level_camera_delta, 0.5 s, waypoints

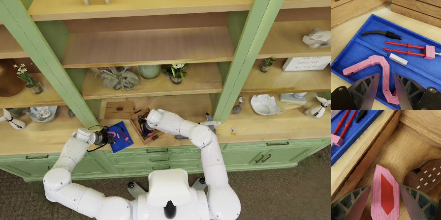R -161 1233 618, -32 93 21, 43 -6 90, 51. L -398 1242 574, 31 86 41, 83 -3 -56, 23. Camera 1265, -2 84 54, 100 2 0

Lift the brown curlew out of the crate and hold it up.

R513458500505517504501 L491458487502516509501
